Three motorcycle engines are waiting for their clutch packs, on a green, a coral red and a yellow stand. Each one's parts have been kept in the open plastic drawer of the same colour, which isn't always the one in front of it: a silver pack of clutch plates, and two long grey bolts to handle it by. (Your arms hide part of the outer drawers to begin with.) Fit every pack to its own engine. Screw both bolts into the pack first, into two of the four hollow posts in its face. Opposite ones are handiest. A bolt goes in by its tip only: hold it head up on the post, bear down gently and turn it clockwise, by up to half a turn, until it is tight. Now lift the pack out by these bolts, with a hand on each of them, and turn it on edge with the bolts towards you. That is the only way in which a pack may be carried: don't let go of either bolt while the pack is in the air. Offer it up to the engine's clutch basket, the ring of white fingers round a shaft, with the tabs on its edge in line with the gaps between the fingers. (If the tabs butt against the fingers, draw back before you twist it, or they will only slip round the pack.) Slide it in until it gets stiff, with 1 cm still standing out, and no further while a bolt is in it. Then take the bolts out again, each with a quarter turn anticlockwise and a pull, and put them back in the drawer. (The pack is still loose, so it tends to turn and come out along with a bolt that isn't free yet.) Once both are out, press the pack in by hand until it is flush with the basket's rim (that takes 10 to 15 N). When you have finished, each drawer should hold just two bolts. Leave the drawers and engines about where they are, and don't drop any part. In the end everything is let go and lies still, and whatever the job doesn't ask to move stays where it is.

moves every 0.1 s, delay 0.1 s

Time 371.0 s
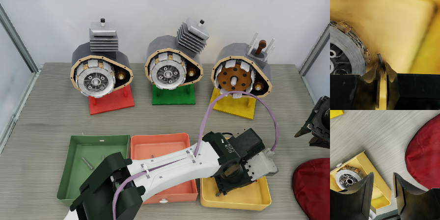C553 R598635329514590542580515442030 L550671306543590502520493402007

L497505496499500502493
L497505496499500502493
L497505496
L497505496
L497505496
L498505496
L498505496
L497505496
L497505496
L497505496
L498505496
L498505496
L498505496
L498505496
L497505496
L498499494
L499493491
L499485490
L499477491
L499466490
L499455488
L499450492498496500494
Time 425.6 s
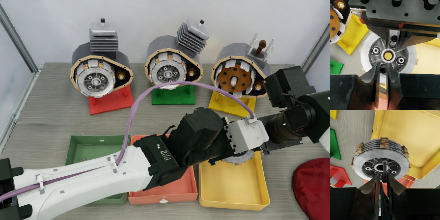C553 R556628322508592539519537409009 L545627322581536547532540414009

R495463528538509503492 L495464529534505495492
R494463532539509504492 L494464533535505494492
R495462534540509504492 L494464535536504493492
R496463537541510504492 L496464537536504492492
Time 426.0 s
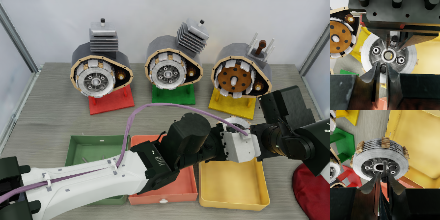C553 R555629324512583555516553417009 L544628325585527545524556421009

R498463538541510504492 L498464539537504491491
R498463540542511504492 L498465540537504490492
R497461541542510505492 L497463541538504489491
R496459542543510505492 L497461543539504489492
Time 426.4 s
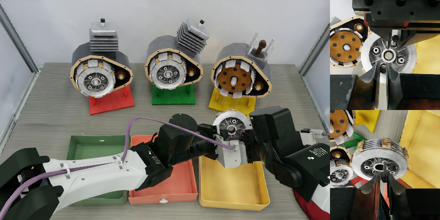C553 R555634331519566573512572432009 L544632333590516540517573434009

R496457543544510505492 L497459544540504488491
R496457546545510505492 L496460547540503488492
R495457547544509505492 L495460547539502488492
R496452540539507506492 L496454541533500488492
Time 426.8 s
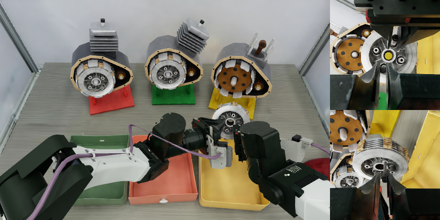C553 R555639337526550583511584447009 L544637340594506534513584448009

R498445536535506507492 L498447537529499487492
R500439533532505507492 L499441534526498487492
R502440531529505508492 L500442533524497487492
R501446528526503508492 L500449529521496489492
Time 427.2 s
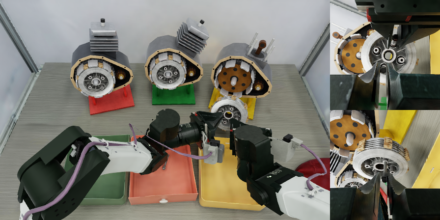C553 R555640344530537588511590459009 L544638347596499530514590460009

R501450524524503508492 L500453525518496489492
R501451523523502508492 L499453524517496490492
R501450522523502508492 L499453524517497490491
R502450522522502508492 L500453523517497490491
